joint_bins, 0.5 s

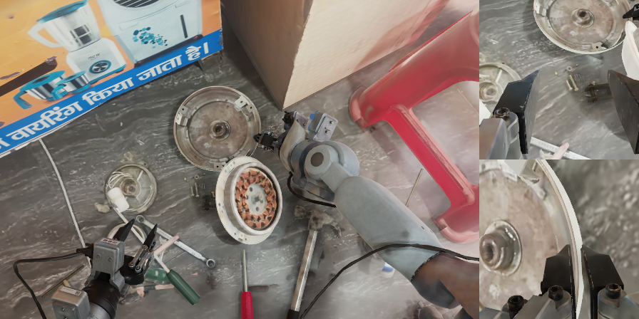R joints -28 73 -37 50 106 -19 15, 551 -14 39, 39 44 -81, -21 -81 -54, 7. L joints 58 -17 45 -125 -61 -15 -42, 319 194 250, 75 -22 -62, -18 -98 13, 44. Camera 258 13 1104, 22 1 -98, 4 -100 0

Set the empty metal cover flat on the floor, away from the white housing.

130 128 129 130 130 127 132 0 128 128 128 128 128 128 128 111
